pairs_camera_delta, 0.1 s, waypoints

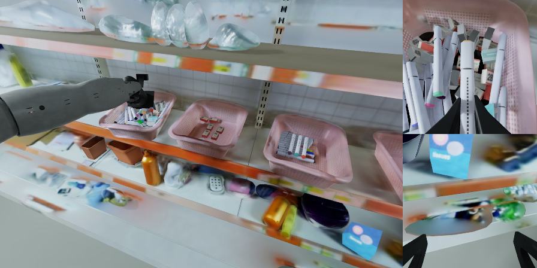R 564 490 604, 51 14 85, 82 22 -52, 89. L -239 -132 876, 1 9 100, 100 3 -1, 13. Base. Head 33 36. Camera 546, 1 -81 -59

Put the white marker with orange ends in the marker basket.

R: position x=+0 y=+0 z=+0 rotation rx=+0.3 ry=+0.1 rz=-0.2 grip=-1 | L: position x=+120 y=+41 z=-48 rotation rx=+0.0 ry=+5.4 rz=+5.3 grip=-13 | base forward=+0 left=+0 turn_left=+0.1 | head pan=-0.2 tilt=+0.0
